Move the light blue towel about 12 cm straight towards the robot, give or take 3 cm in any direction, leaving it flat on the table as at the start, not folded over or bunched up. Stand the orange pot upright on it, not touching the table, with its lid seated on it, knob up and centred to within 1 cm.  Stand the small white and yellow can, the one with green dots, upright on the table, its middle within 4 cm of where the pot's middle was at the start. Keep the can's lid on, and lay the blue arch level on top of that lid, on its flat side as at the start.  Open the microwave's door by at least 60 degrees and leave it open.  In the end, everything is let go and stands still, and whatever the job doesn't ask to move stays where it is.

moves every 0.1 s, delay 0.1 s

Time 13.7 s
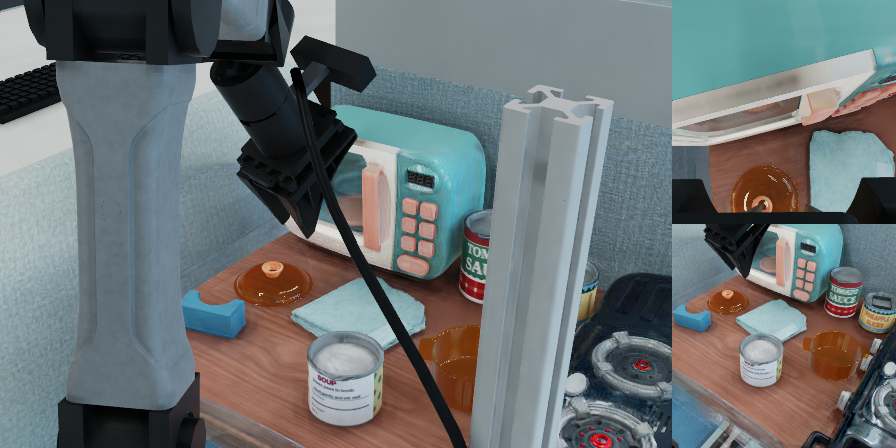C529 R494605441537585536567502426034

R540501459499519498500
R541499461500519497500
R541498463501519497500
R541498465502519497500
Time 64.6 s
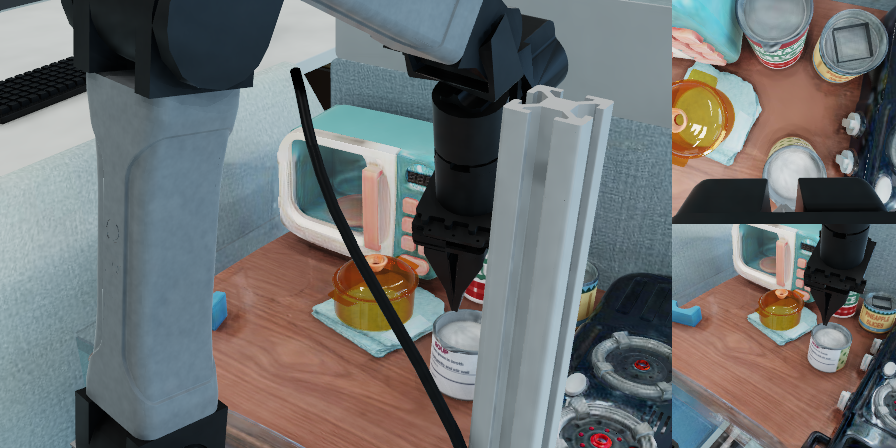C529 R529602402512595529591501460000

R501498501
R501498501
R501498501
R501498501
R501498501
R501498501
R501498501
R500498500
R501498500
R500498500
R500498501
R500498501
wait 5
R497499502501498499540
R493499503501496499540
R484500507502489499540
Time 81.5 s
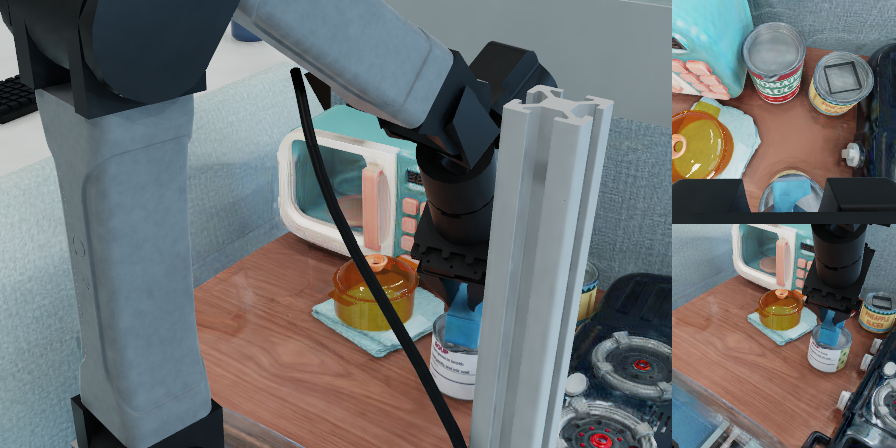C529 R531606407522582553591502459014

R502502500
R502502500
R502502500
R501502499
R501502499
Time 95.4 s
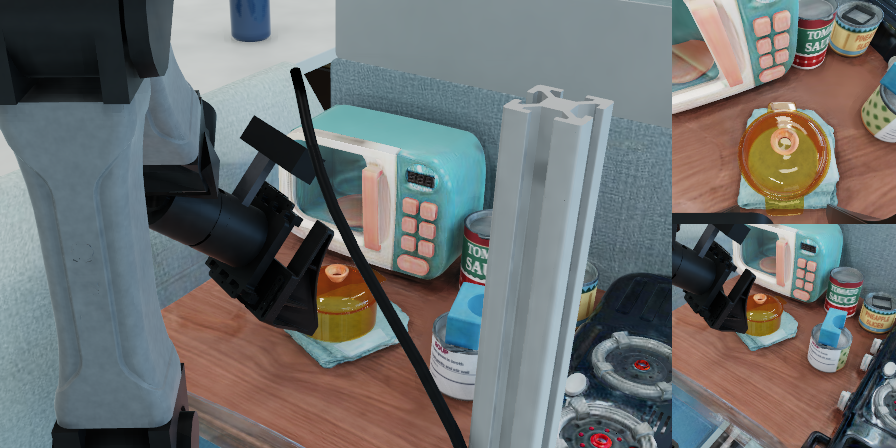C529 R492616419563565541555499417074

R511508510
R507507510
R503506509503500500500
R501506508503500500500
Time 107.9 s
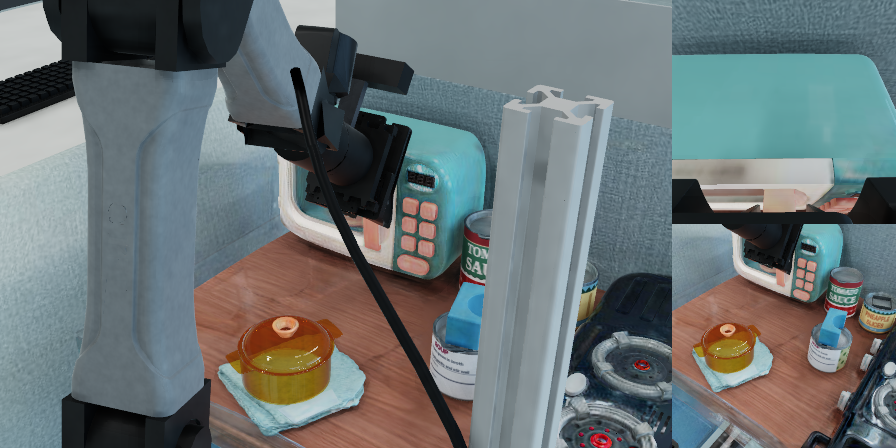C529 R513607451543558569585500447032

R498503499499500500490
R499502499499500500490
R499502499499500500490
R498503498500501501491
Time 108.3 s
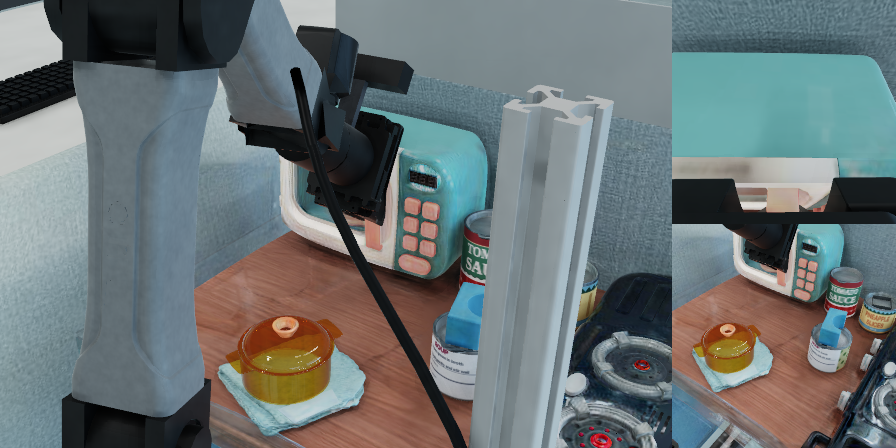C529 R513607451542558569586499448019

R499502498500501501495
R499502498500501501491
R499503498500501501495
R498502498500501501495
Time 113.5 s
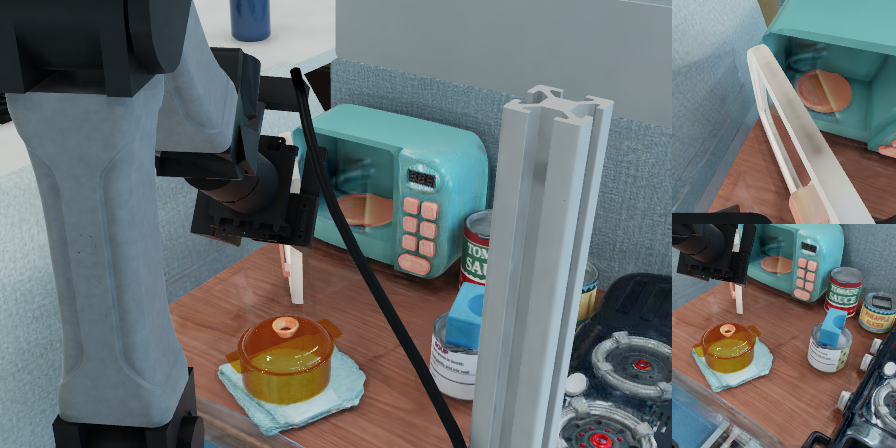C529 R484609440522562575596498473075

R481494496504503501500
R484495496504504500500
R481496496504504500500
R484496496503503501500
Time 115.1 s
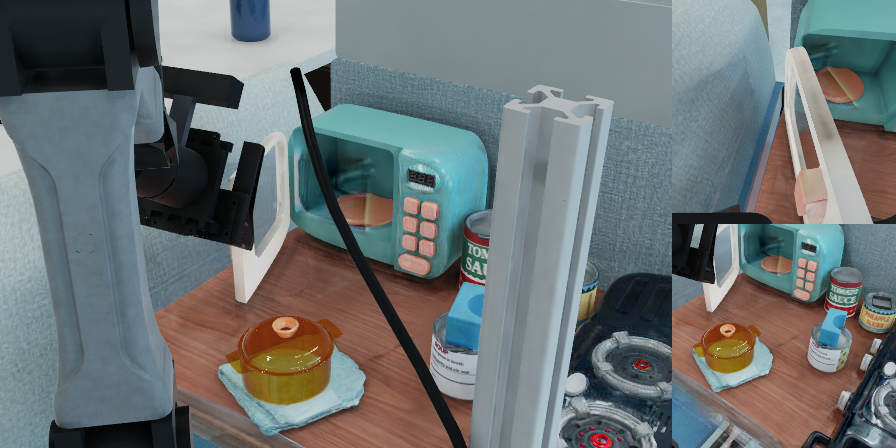C529 R472607440534559574591499459075

R496501500
R497500501
hold
hold
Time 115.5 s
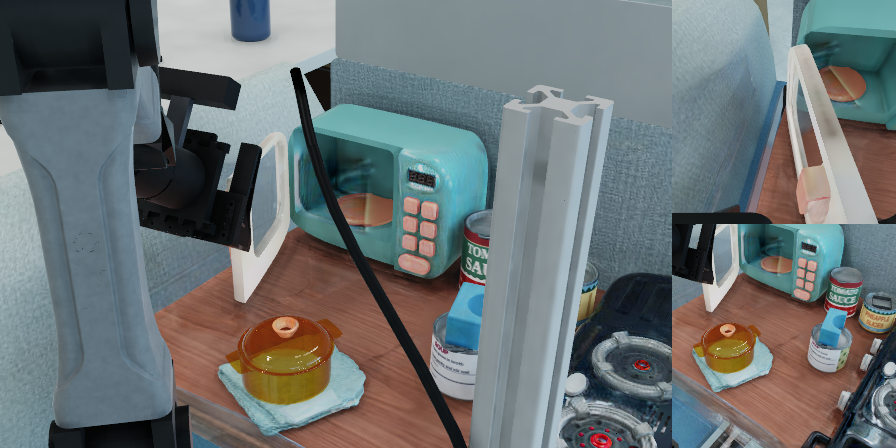C529 R471607440533559574591499459075

R499496495
R498492489
R496480478
R495468468
R495458466
R497460466
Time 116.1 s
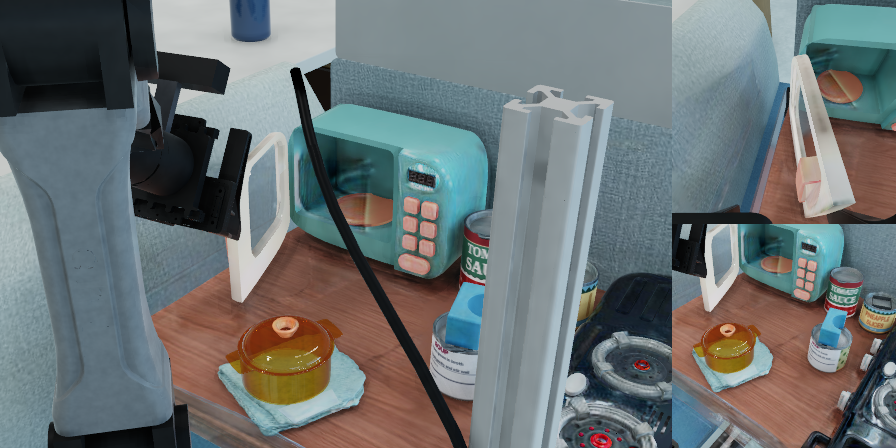C529 R468600437532557575592500461075

R501477471496502499500
R502485478495502499500
R503491486497502499500
R503493490
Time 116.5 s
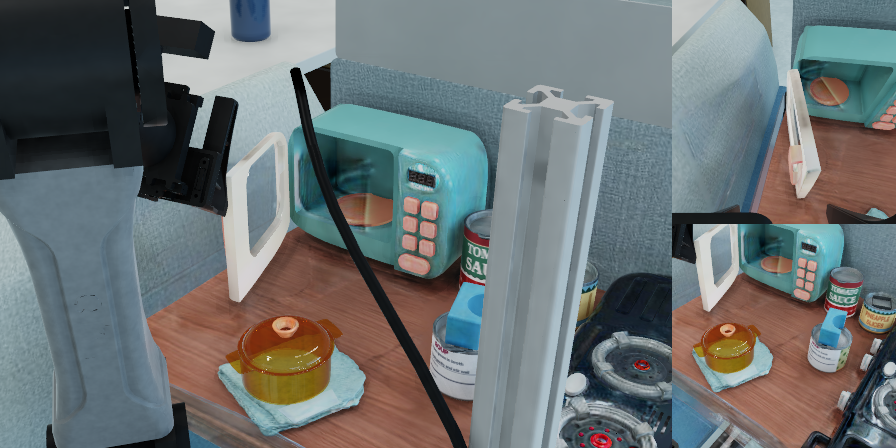C529 R467592430533558574592500460075

R503493494
R502492496
R501491498
R501490499
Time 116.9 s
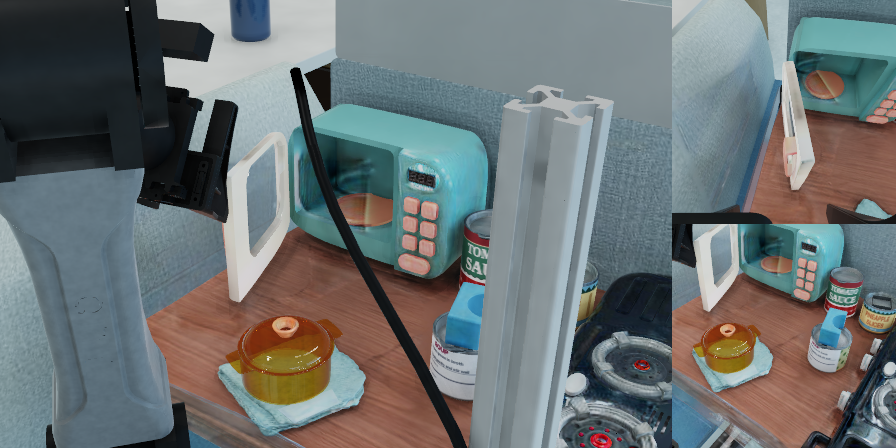C529 R467592429534560572591498460075

R501491500
R501496500
hold
hold
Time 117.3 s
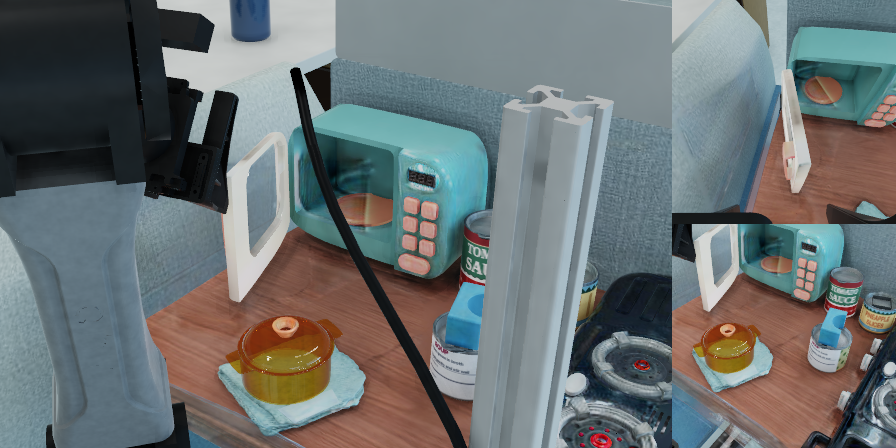C529 R467590429533558574591499459075

hold
hold
hold
hold
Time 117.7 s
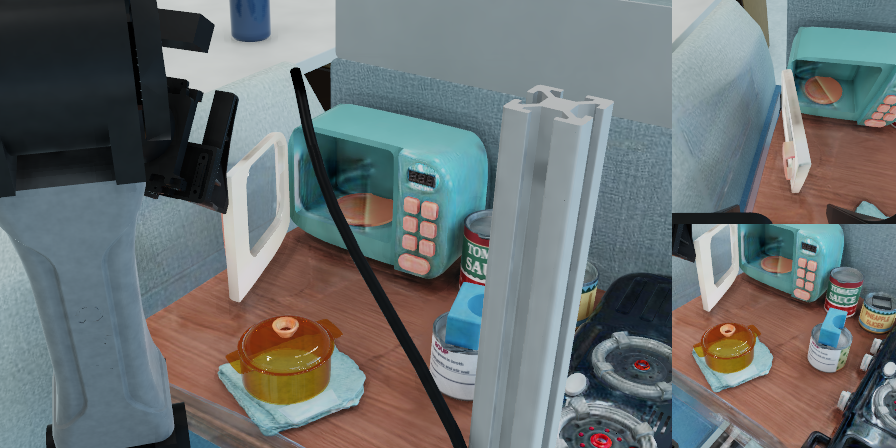C529 R467590429533558574591499459075

hold
hold
hold
hold
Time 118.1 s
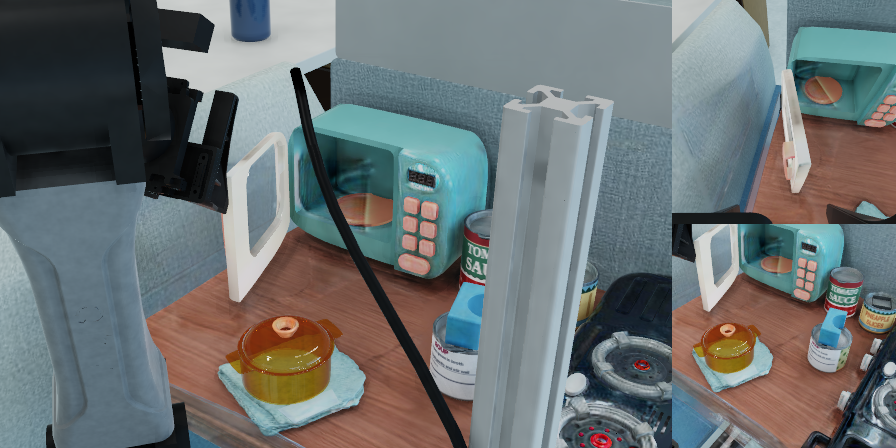C529 R467590429533558574591499459075

hold
hold
hold
hold
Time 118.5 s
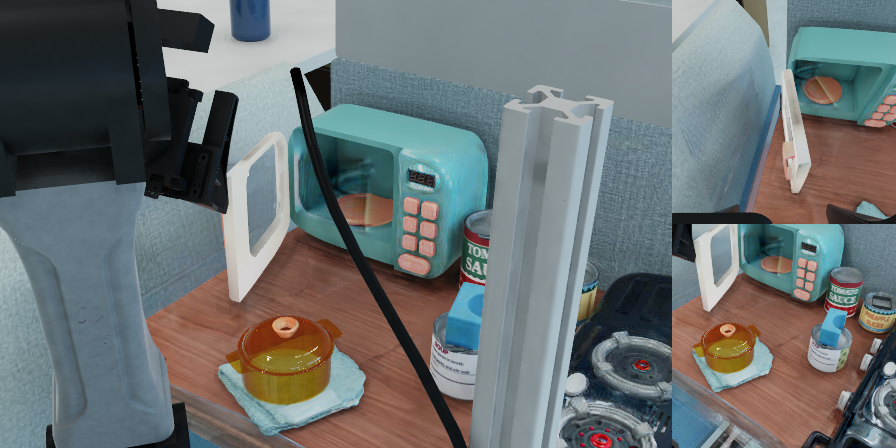C529 R467590429533558574591499459075

done
